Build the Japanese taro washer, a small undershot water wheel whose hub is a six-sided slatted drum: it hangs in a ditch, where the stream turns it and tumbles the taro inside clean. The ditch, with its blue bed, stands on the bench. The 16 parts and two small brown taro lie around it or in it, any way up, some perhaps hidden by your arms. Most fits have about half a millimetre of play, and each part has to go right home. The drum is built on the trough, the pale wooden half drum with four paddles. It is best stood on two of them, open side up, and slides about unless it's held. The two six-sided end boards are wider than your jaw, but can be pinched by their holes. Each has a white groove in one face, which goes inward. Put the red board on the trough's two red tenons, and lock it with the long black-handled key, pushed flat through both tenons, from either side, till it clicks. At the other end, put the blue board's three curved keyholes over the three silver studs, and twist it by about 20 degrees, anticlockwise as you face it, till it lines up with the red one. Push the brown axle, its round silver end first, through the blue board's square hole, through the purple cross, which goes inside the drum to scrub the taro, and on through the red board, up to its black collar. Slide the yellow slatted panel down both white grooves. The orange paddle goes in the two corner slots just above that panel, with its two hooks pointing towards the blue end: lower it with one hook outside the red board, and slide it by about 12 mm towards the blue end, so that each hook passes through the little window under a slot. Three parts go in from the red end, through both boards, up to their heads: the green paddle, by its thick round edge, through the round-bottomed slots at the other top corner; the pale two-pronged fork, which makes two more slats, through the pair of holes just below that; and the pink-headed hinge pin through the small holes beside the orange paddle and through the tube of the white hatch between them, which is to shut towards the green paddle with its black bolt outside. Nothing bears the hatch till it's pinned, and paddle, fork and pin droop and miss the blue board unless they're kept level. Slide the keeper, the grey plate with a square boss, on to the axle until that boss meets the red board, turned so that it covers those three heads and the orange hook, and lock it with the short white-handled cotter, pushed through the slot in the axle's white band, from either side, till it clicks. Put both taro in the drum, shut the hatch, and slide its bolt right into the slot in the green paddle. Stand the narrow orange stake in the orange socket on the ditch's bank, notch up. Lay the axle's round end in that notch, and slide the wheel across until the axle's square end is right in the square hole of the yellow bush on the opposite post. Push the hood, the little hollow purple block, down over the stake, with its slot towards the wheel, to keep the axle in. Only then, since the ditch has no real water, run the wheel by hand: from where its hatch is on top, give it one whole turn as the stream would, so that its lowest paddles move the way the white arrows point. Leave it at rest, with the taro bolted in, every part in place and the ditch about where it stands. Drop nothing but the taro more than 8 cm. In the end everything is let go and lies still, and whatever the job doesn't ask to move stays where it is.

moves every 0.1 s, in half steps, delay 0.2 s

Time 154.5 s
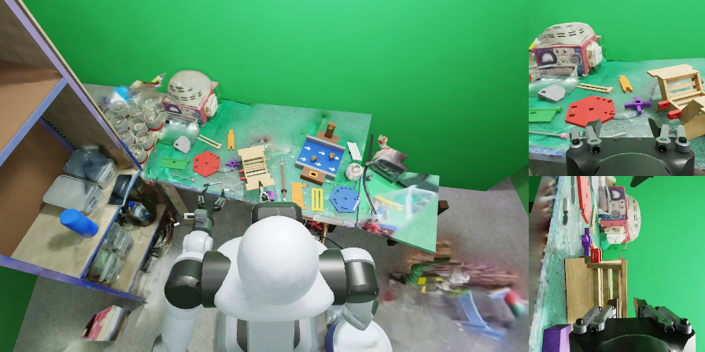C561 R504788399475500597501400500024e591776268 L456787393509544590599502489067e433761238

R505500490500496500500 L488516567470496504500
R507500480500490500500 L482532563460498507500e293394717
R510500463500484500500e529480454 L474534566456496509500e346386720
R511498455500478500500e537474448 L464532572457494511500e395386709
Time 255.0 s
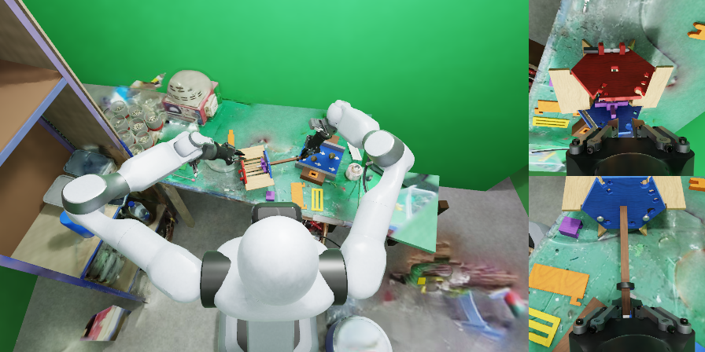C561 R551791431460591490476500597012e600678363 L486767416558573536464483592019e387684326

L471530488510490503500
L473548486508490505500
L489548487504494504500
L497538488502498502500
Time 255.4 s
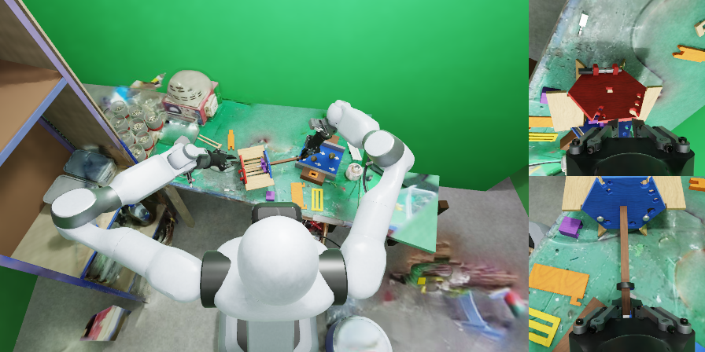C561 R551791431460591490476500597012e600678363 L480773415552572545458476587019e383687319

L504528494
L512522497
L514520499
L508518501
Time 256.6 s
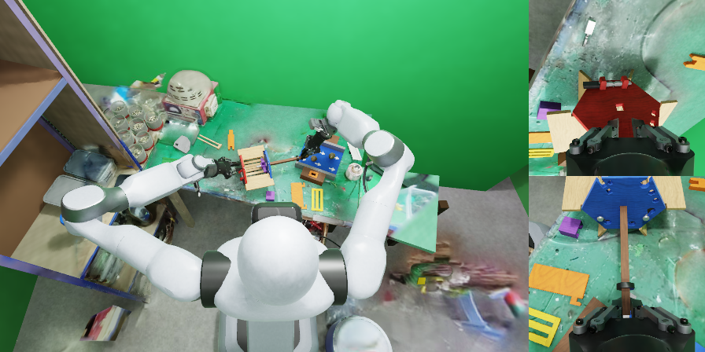C561 R551791431460591490477500597012e600678363 L484783414551572546458475587019e385690323

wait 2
R488500497
R478500493
R467500492
R463500492
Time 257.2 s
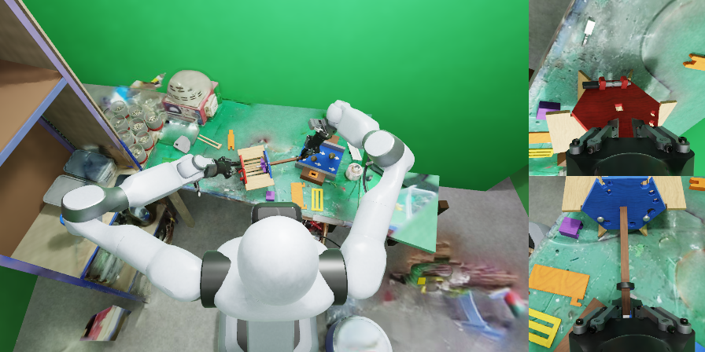C561 R550791430460591490477500597012e599677363 L484783414551572546458475587019e385690323

R463500492
R463498492
R465498492
R465498492502500498490
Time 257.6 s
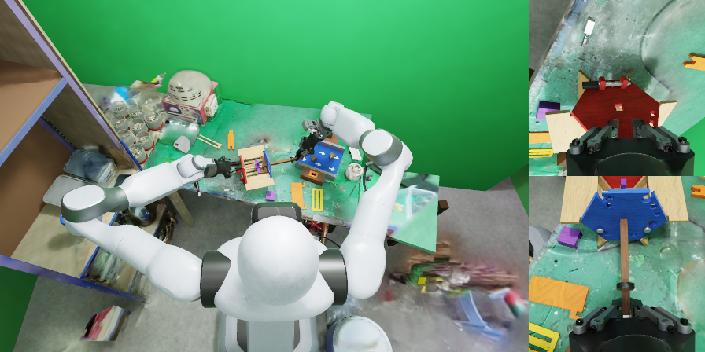C561 R544791429460591490477500597012e598676363 L484783414551572546457475587019e385690323

R478500495
R482500495
R484502497
R484500497
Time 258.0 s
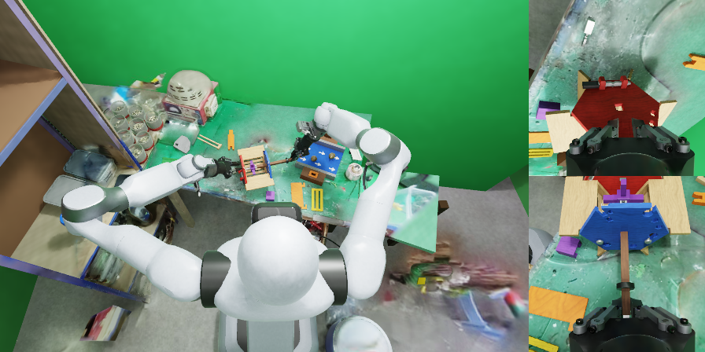C561 R539791428461591491477500597012e596675364 L484783414551572546457475587019e385690323

R486500497
R486500497e502508502
R484500497e502510502
R484502495
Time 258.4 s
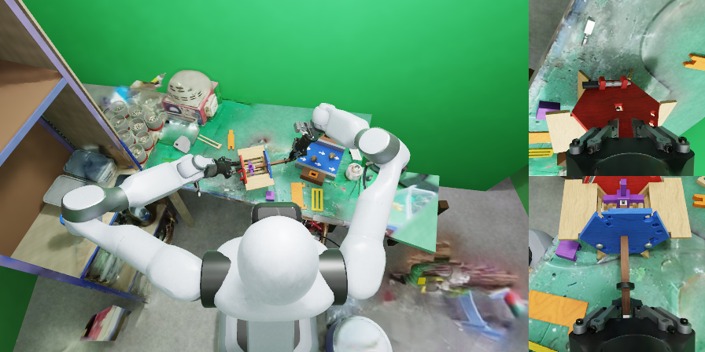C561 R537791427461592491477500597012e596675364 L484783414551572546457475587019e385690323

R482504493
R482504493
R488502495
R494502498
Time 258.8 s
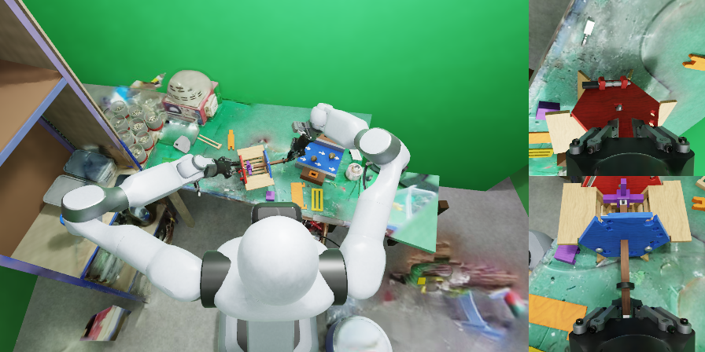C561 R534791427461592491477500597012e596675364 L484783414551572546457474587019e385690323

R496502498
R496502498
R496502498
R496502498
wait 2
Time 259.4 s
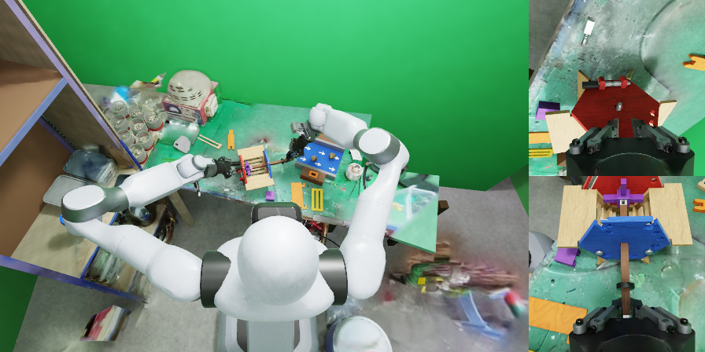C561 R534791427461591491477500597012e595675364 L484783414551572546457474587019e385690323

hold
R488502497500500500508
R476502494
R471500492
R476500494
R480500495
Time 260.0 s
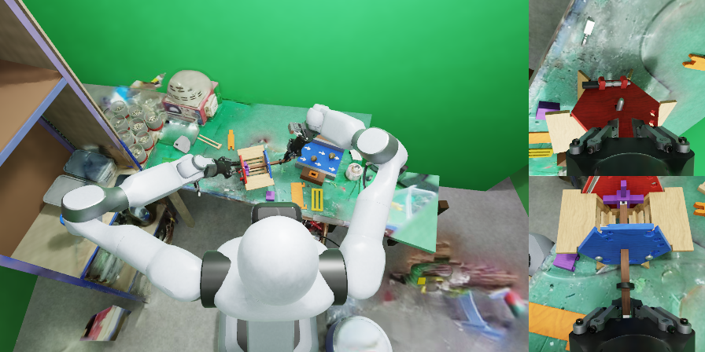C561 R531791426461591491477500597012e594675364 L484783414551572546457474587019e385690323

R480500495
R480500495
R480498495e502510502
R480498493e504510502
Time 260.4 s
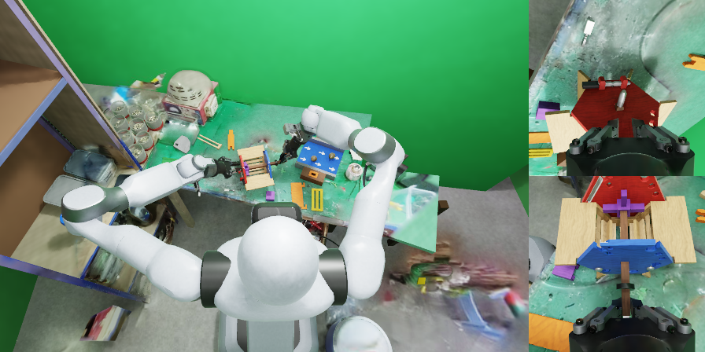C561 R526791425461591491477500597012e592675365 L484783414551572546457474587019e385690323

R480500493
R490500497
R490500497
R488500497
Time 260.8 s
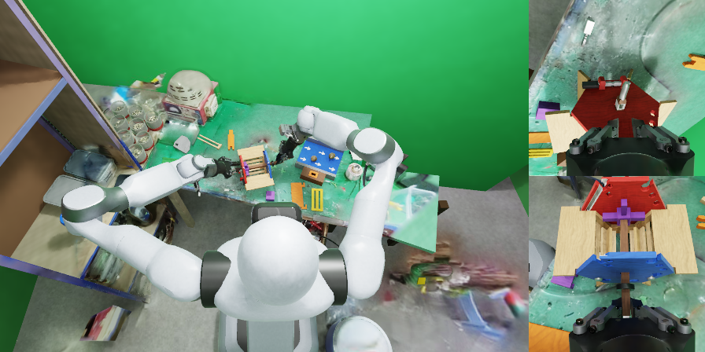C561 R522791424461591491477500597012e592676365 L484783414551572546457474587019e385690323

R486500497
R488500497
R488500497e502510502
R488500497e504512502
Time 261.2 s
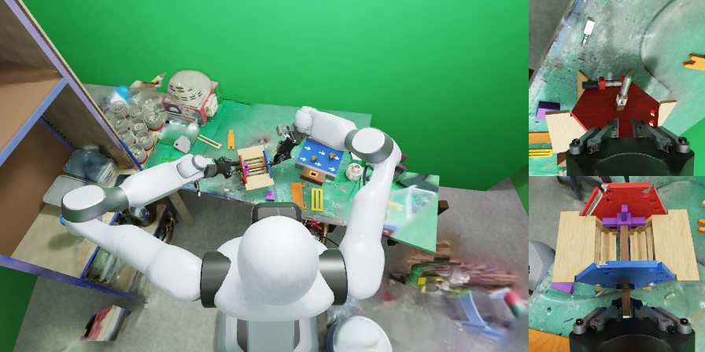C561 R519791423461591491477500597012e591676366 L484783414551572546457474587019e385690323

R496500496
hold
hold
hold
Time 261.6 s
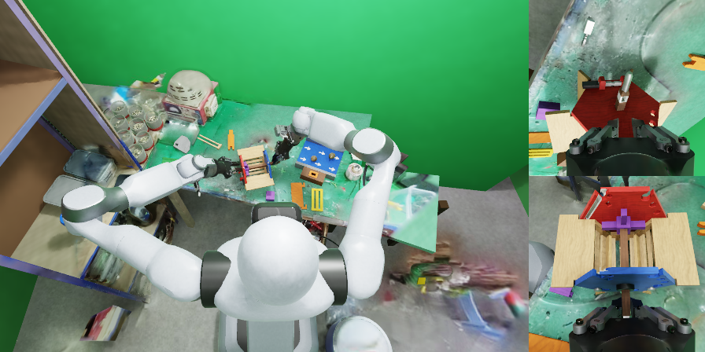C561 R518791423461592491477500597012e592677366 L484783414551572546457474587019e385690323

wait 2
R500500498498498500514 L494490492
R500500498498498500509 L485480487
R500502504500500500505 L479472485
R502500504 L477470483
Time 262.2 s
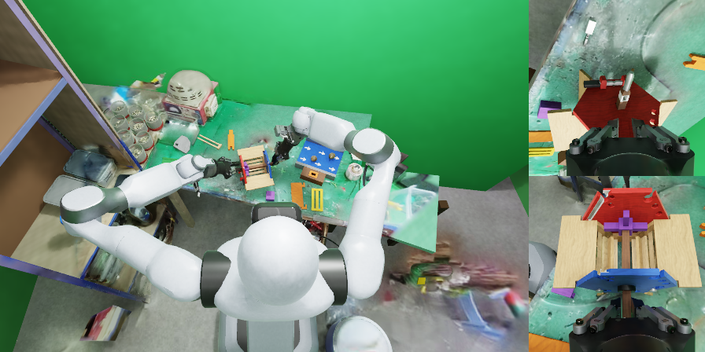C561 R518791422461591490476501597021e592678366 L483781413551572546457475587019e384689321

R502500504 L485482491
L494494498
R508486503
R512472503502500498500
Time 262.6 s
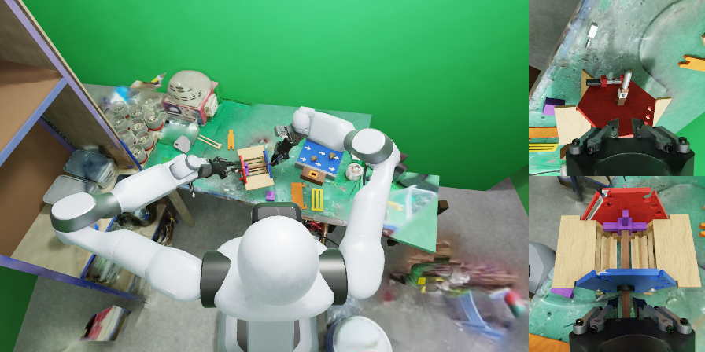C561 R518791423460591490476500597021e592677366 L480777411551572546457475587019e382688317

R521458509
R524454506502502500500e529484486
R537474510500508502538e541498485
R537492510500512506539
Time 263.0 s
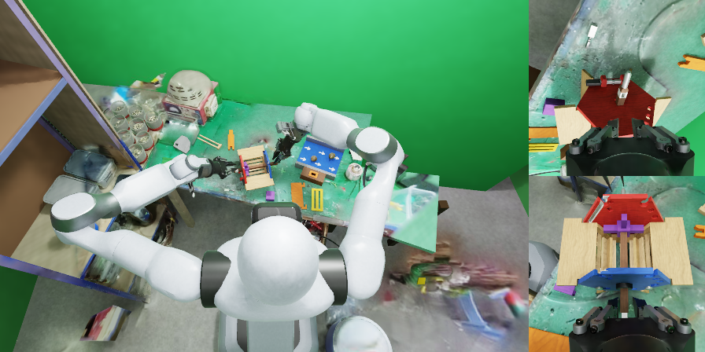C561 R520785424461592491477500597021e594675364 L480777411551572546457475587019e382688317

R551512513501518508528
R561522514501524510509
R555520511501520508500
R555522509498518506500
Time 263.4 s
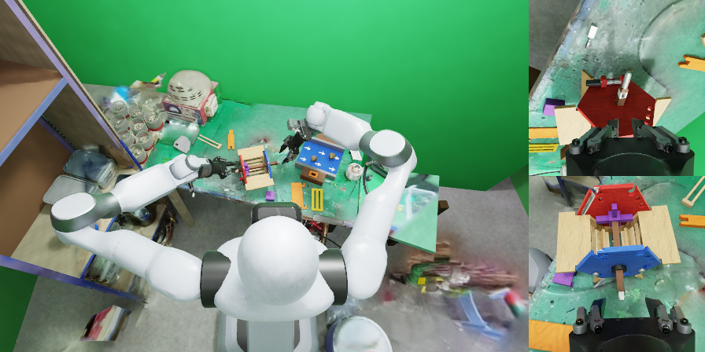C561 R531785427455589498490497599059e604676360 L480777411551572546457475587019e382688317

R557524512499522508500
R563524516501524510500
R563524514501522510500e552532471
R563526514501524510500
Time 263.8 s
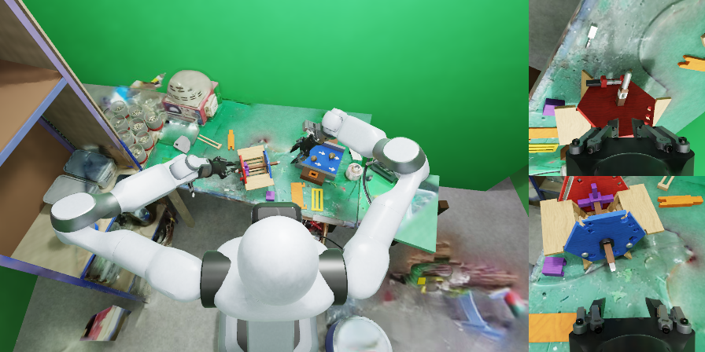C561 R542789430450586505505497600059e614681356 L480777411551572546457475587019e382688317

R559524516501524508500
R561522516501522508500
R563522518501524510500
R565522518501524508500
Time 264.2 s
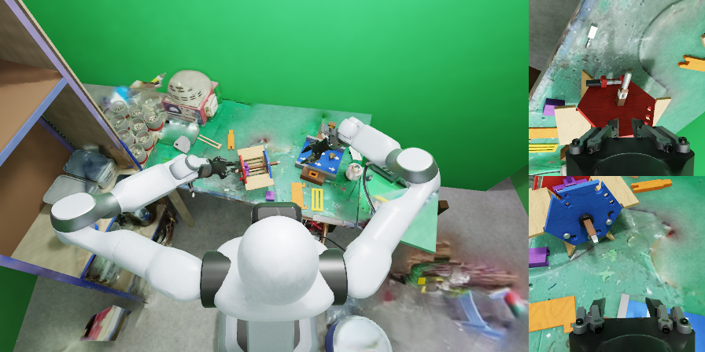C561 R554793433445583514521498598059e622686350 L480777411551572546457475587019e382688317

R555520515501520508500
R543514515503516508500e523526479
R543514511500514506500
R533512510500512504500
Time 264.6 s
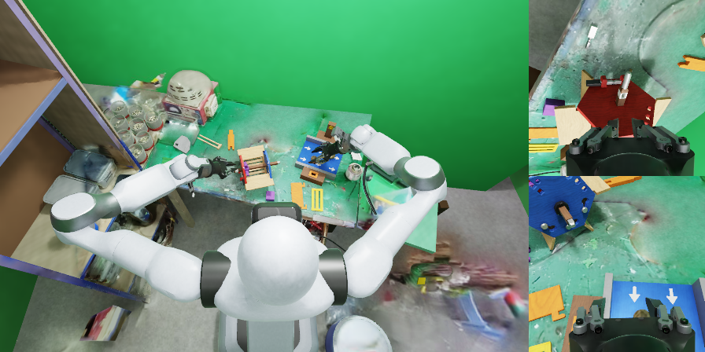C561 R565797436443579522535499594059e627690346 L480777411551572546457475587019e382688317

R525508508500510502500
R516504505
R514504505500504502500
R514504505500506504500
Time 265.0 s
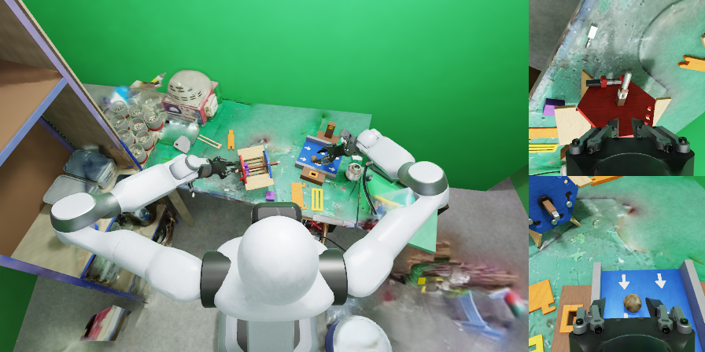C561 R570799438443578526541500591059e630693344 L480777411551572546457475587019e382688317

R518506503500506502500
R518506505500506502500
R514504505
R514504503500504502500
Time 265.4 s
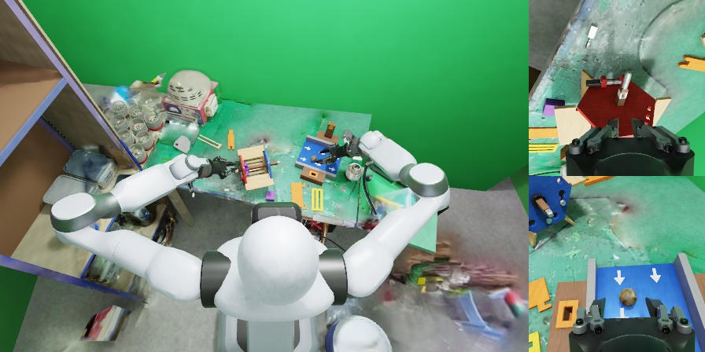C561 R573800439443577528544500590059e630694343 L480777411551572546457475587019e382688317

R508502501
R504502500
hold
hold
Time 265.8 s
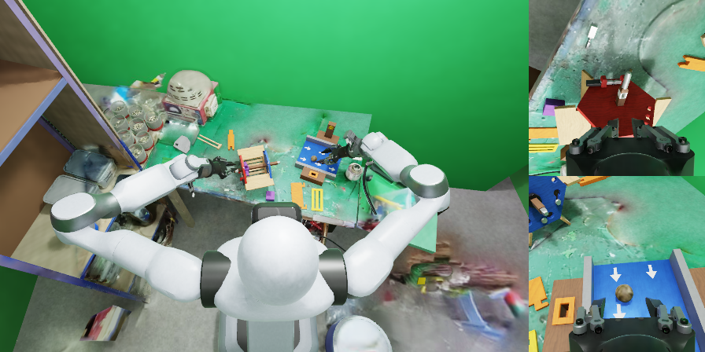C561 R575801439442576529546501589059e631695343 L480777411551572546457475587019e382688317

R492510504
R485520509502502500500
R484518505
R486514503
R486514507
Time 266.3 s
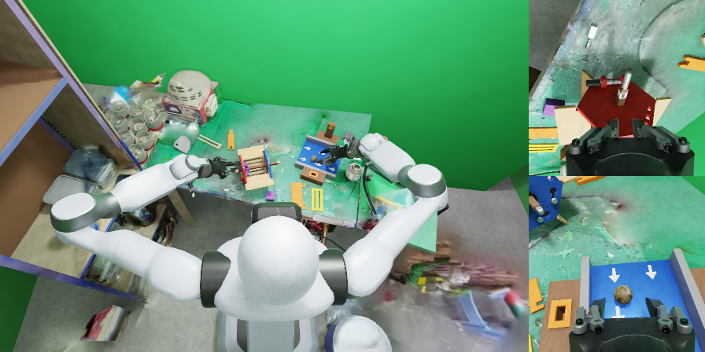C561 R573803440443576530547500588059e630696344 L480777411551572546457475587019e382688317

R486514507
R492512506
R492510504
R492510504
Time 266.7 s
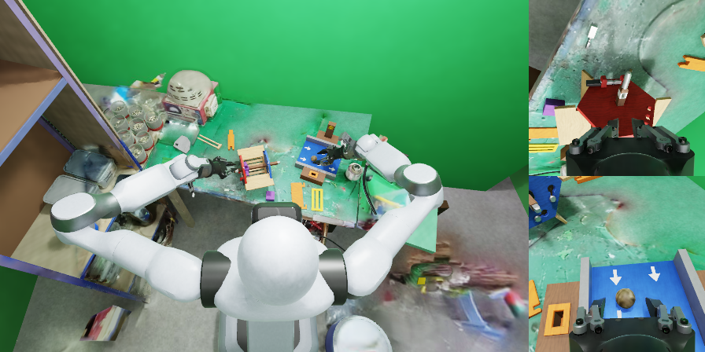C561 R570806441443576530547500588059e628698346 L480777411551572546457475587019e382688317

R490510505
R494508504
R496504502500500500460
R500500502500500500460
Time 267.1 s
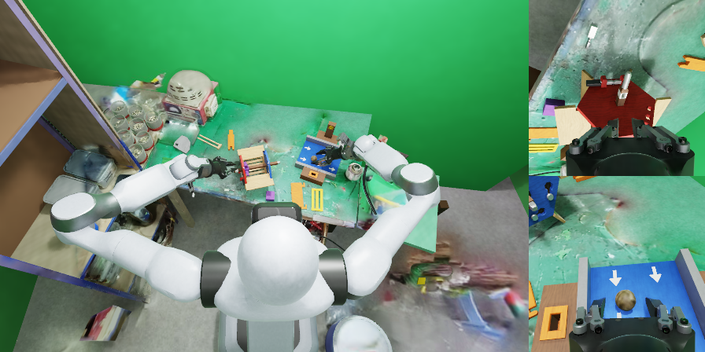C561 R569808442443576530547500588059e627699346 L480777411551572546457475587019e382688317

R500500502500500500470
R498500502500500500488
R498500500500500500488
R498500500500500500488
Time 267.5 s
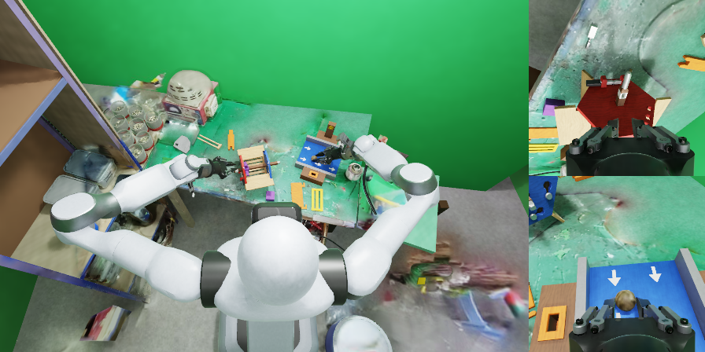C561 R569808442443576530547500588031e627699347 L480777411551572546457475587019e382688317

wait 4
R500482500
R500464500
R502452502
R500454500
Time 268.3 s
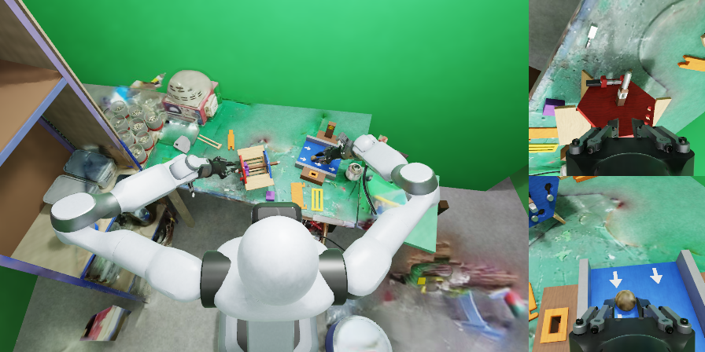C561 R569806442443576530547500588031e627698346 L480777411551572546457475587019e382688317

R500472500
R500490500
hold
hold
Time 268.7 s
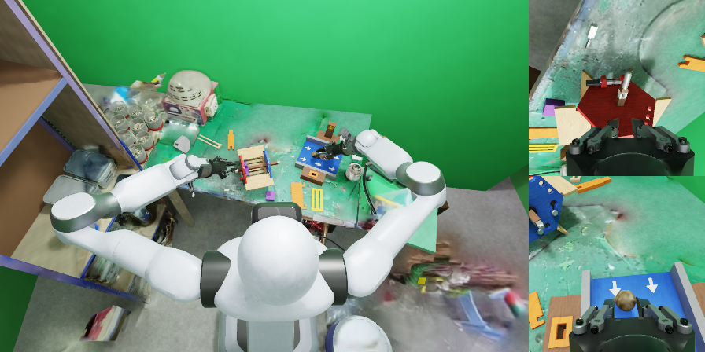C561 R569799442443576530547500588031e629694344 L480777411551572546457475587019e382688317

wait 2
R490484493504502502490
R475466490508506503490
R451440481517510509490
R430422474521512513490
R420414463521512515490
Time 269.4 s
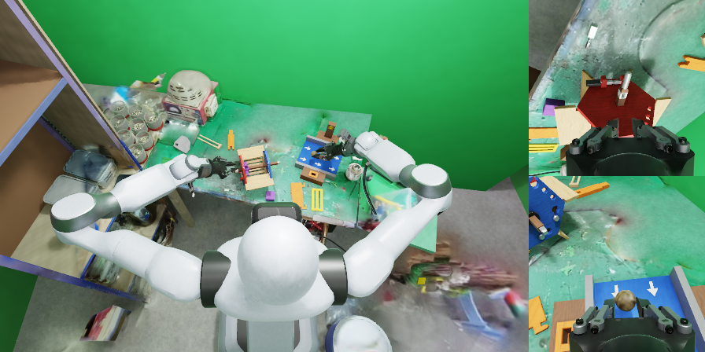C561 R565793441443573539552495585031e634692339 L480777411551572546457475587019e382688317

R416412463523512515490
R413418459521516515490e531512450
R407424458519518515490e522520463
R411444458513516515490
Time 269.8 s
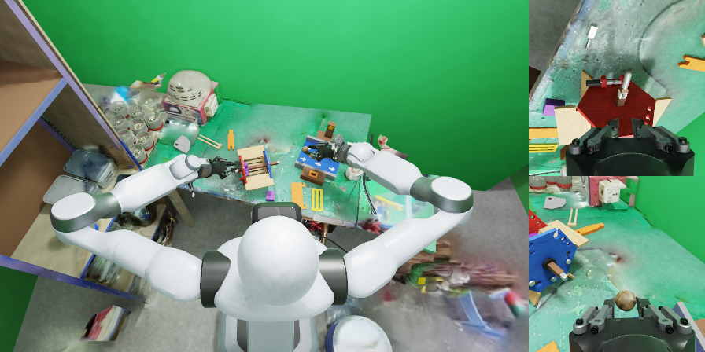C561 R551776436443560557563486577031e641691329 L480777411551572546457475587019e382688317

R421464461509516511490
R432472466507518510490
R450482473503508508490
R450486475503510508490
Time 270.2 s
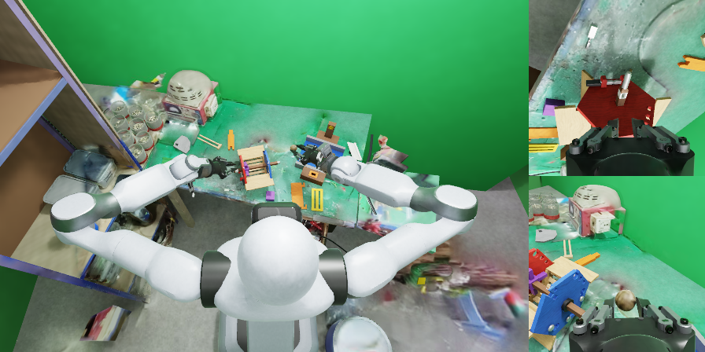C561 R537767430449550570575486565031e642694327 L480777411551572546457475587019e382688317

R447484479504522506490
R419484461503518508490
R444490471500508506490e478528529
R450498475498512504490e470534536
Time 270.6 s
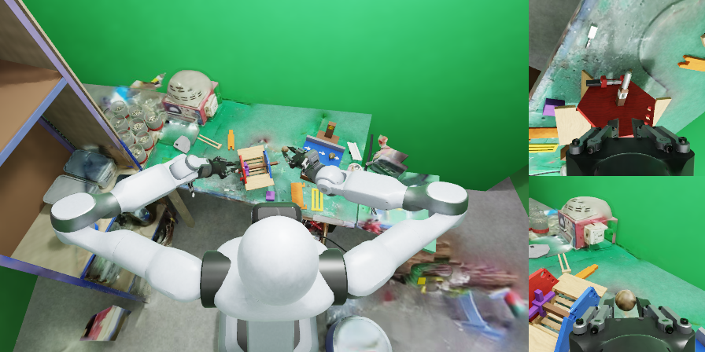C561 R526764425456546577583488555031e638697333 L480777411551572546457475587019e382688317

R447496479498522502490
R420496463496520504490
R448496477498512502490
R450502475496512500490
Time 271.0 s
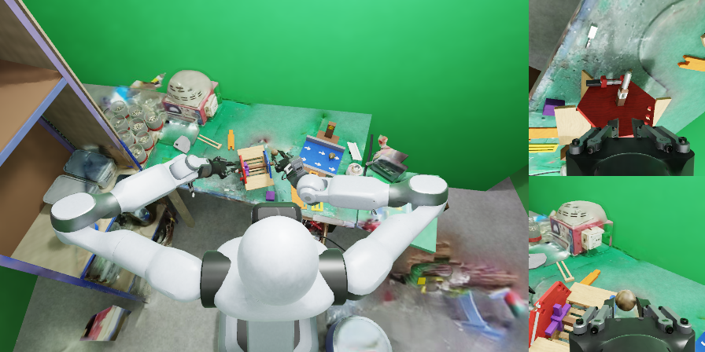C561 R518763422464546581589489545031e630702342 L480777411551572546457475587019e382688317

R448504477494522498490
R432504472494516500490e409550558
R449512481496514500490e424548539
R461524484496516500490
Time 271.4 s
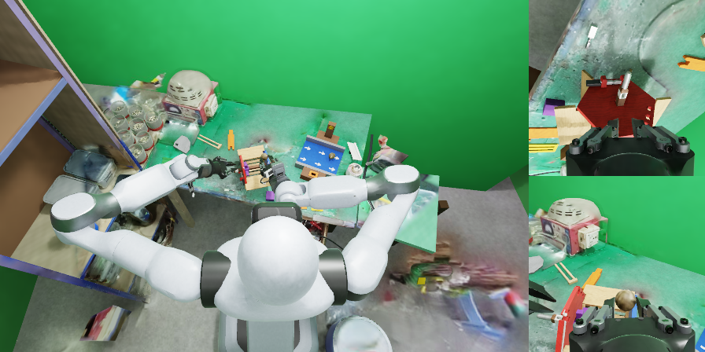C561 R507763416474549584593490534031e616708354 L480777411551572546457475587019e382688317

R473546490496508502490
R488564497498504500490
R504570500
R500560496
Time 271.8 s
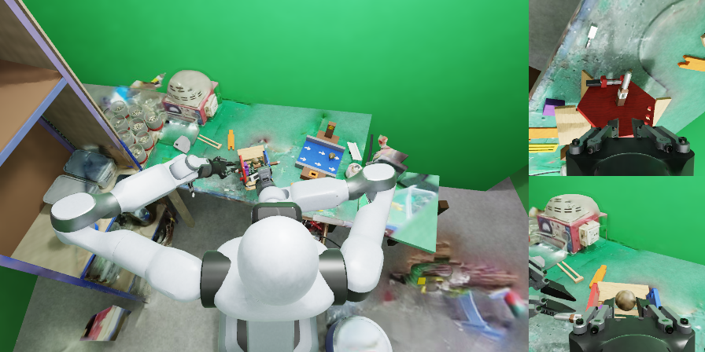C561 R500769414480550585596492527031e604716359 L480777411551572546457475587019e382688317

R502536500
R500530500
R500528500
R502534498
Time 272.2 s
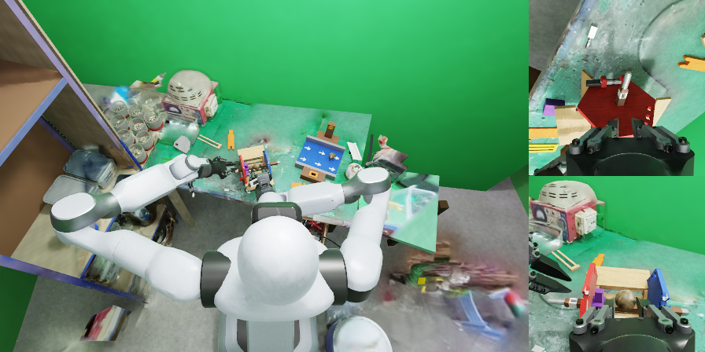C561 R500779414482550585596491526031e602721358 L480777411551572546457475587019e382688317

R500524498
R500520498
R498518498
R500518498
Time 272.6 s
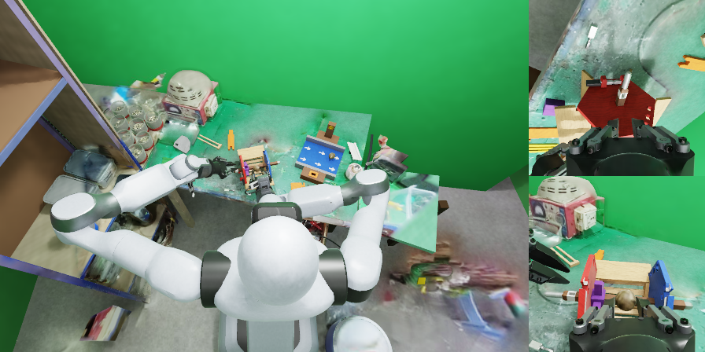C561 R501783414482550585596491526031e602723358 L480777411551572546457475587019e382688317

R500518500e503516492
R500518500e503518492
R502514500
R502506502
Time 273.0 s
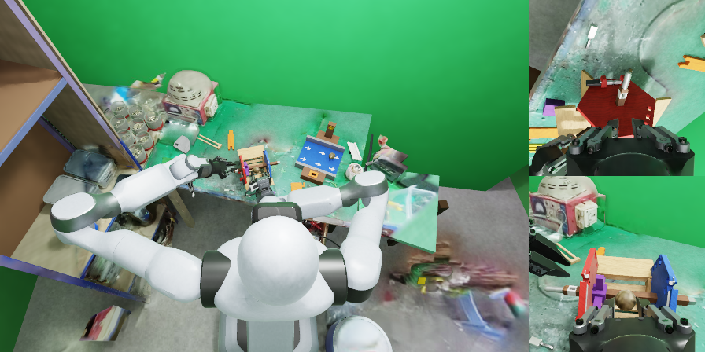C561 R500787413482550584596491526031e602725357 L480777411551572546457475587019e382688317

hold
hold
hold
R500502500500500500514
R500502500500500500510
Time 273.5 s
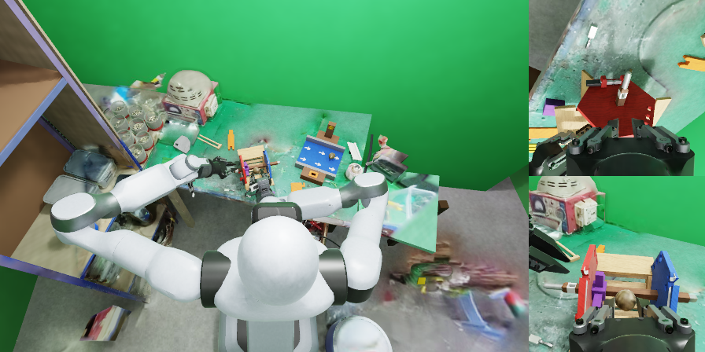C561 R500787414482550584596491526031e602726357 L480777411551572546457475587019e382688317

R500502500500500500507
hold
hold
hold
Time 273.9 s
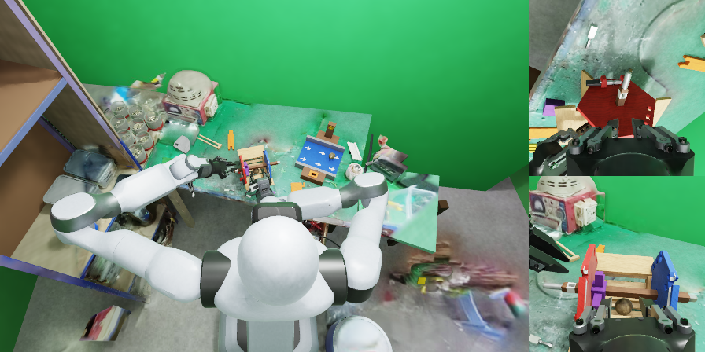C561 R500787414482550584596491526040e602726357 L480777411551572546457475587019e382688317

R501490486
R504480472
R507470453
R510462443
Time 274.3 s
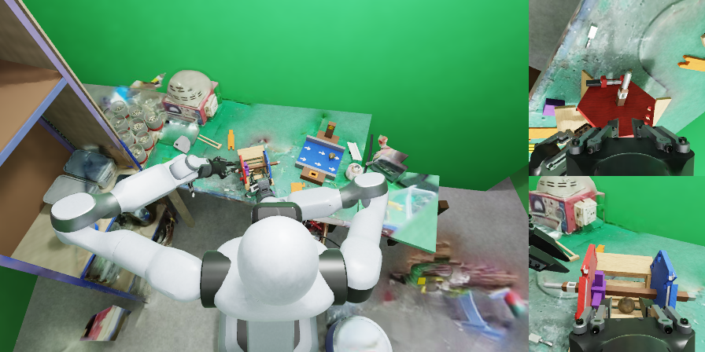C561 R501786411482551584596491526040e603726356 L480777411551572546457475587019e382688317

R519468453498496500520
R528474468496492500520e549488477
R551478485492488499514e584468461
R561478490488484501500
